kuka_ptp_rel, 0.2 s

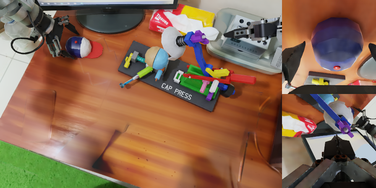R joints 73 70 -133 72 -49 30 54, 593 -79 317, 8 68 -73, -64 60 48, 0. L joints -19 -43 78 -43 136 7 -65, 584 359 14, 10 -49 -87, 98 20 -1, 91. Camera 240 4 842, 29 10 -95, 32 -95 0

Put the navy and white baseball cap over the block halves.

L: GRIP(88.1)
